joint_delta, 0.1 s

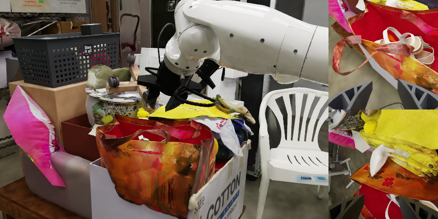R joints -28 -87 31 -85 118 -45 -84, 548 115 530, 67 18 -72, -69 -21 -69, 39. L joints -47 8 36 -94 -36 32 -63, 440 427 558, 56 -37 -74, -71 -69 -18, 39. Camera 49 1031 764, 51 -81 -29, -85 -53 -1

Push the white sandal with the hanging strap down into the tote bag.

R509547517451518544494501 L500500500500500500500501
